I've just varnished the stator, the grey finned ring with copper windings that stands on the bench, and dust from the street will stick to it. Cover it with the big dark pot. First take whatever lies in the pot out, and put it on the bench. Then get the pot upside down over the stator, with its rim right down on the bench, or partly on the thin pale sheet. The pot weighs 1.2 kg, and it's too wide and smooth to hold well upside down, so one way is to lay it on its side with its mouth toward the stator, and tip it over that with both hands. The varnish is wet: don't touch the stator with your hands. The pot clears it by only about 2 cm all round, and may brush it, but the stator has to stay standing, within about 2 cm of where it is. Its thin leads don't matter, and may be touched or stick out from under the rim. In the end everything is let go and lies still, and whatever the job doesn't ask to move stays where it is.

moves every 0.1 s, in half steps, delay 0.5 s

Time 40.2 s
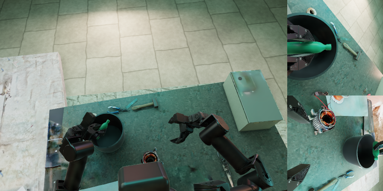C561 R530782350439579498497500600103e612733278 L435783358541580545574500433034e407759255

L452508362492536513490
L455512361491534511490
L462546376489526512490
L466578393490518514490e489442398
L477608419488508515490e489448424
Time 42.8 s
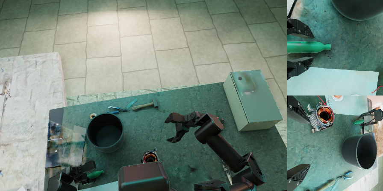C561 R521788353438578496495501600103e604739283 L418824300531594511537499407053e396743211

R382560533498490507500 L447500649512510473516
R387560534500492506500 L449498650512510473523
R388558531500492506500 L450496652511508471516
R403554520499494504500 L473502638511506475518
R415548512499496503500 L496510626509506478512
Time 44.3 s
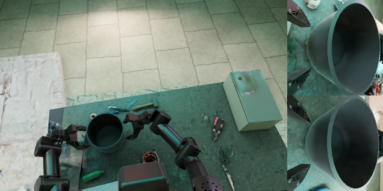C561 R460822366431571485479500598103e547744308 L410822356570570515521500402103e396746275

R482498496 L515500501
R465496491 L531498504
R462492487501498502500 L531496504
R474490492501498504500 L522496503501502497500
R467484490500496506500 L523492507503504495500
R459478486501496508500e492490509 L528490509504504494500
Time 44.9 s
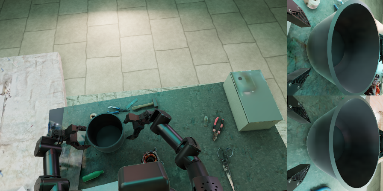C561 R460822366431571485480500598103e547744308 L411822356570570515521500402103e396747275

R462466487501496508500e505492509 L527478512504502494500
R462454487503494508500 L528466514504502494500
R465436491508494512500 L534446518513504496500
R471424495516494516500 L537436523522504497500
R481422500525496519500 L549436526531504498500
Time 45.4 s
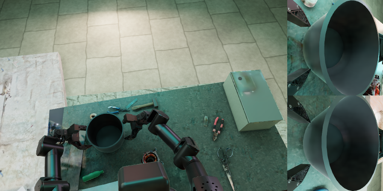C561 R457822366431571485480501598103e547744308 L413822356569571514521499402105e396748271

R488420502532494519500 L556438528537506498500
R497422503534494520500e575504485 L563440530541506497500
R501424504537494521500e573500484 L568440532542508499500
R510434505537494521500 L577448533542508499500
R516442503538494519500 L580454532542510499500
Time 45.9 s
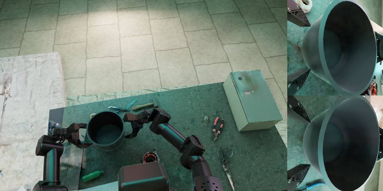C561 R460814368430571493480490597103e557745308 L416813359568570522521510403105e395749266

R522448501538494519500 L588460529544512498500
R525450498536494520500 L590462529544512498500
R532458495536494520500 L599464524541512497500
R539462495537494517500 L604466522541514497500
R544466494537492517500 L609468518540516495500
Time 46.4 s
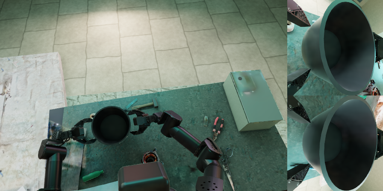C561 R470804376424563516484458589103e575745302 L426803367566562542518541411105e396753258

R547470488535492516500 L613472515540516495500
R550476485535494516500 L614474508540516495500
R551478483535494516500 L615474503540518495500
R550482479534492514500 L613476496540518495500
R547482478534492514500e509504484 L610476495540518495500
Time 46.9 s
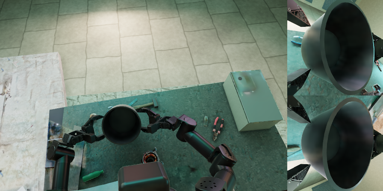C561 R486798381418546534490429570103e588744295 L443798374568547557511570429105e402757257

R545484476534490514500e504506488 L606478488539518495500
R540486476534490514500 L601478485539520495500
R535488478534490512500 L594478483539520495500
R531486479534490512500 L587478483539520495500
R521486482531490511500 L576478483536520494500
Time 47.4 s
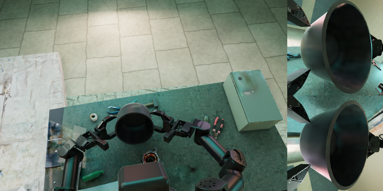C561 R503797381415529544494412546103e596742291 L460797376572529563506588452105e408760260

R514488485528490509500 L568480483532518494500
R501488489524490509500 L555480488526514496500
R492486496520492508500 L546480493521512495500
R484484497513494508500 L538478494515510495500
R482484498509494508500 L532478495511508494500
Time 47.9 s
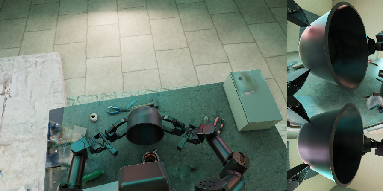C561 R519797376411508544498401514103e596742291 L477798373580509560500599485105e413760266

R480484496506494506500 L530478496509506495500
R478484499506494506500 L528478497509506495500
R478484497504496507500 L528478497506506494500
R476484498503498508500 L526478496504506494500
R476484498500498506500 L524478496503506495500
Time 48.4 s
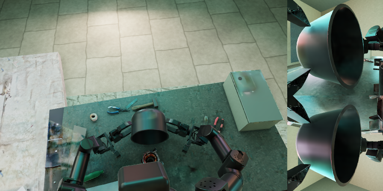C561 R523798375409501541499400500103e595742293 L482798372583501555499600500105e413759270

R475484496500496506500 L526478496502506493500
R475482496502496506500 L526478496502504493500
R475482496502496506500 L525478494502504493500
R475482496501496508500 L525476494502504493500
R475482496501496508500 L526476496503506495500
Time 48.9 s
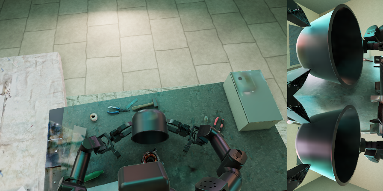C561 R524799375409500541499400497103e594742294 L483798372584500555498600503105e414759270

R475482496500496506500 L524476496502506493500
R475480496502496506500 L524476496504506492500
R475482496502496506500 L525476494504504492500
R476482498501496508500 L526476496503504495500
R475482496501496508500 L526476496503504495500
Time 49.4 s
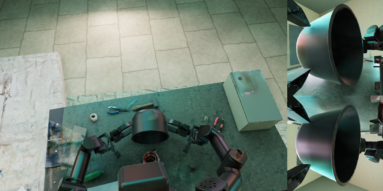C561 R524799375409500540499400497103e594742294 L483799372584500555498600503105e414759271

R473482496500496506500 L523476494502504493500
R473482496500496506500 L523476494502504493500
R475482496503496508500 L524476496502506493500
R475482496503496508500 L524476496504506494500
R476482498500496506500 L524476496504506494500
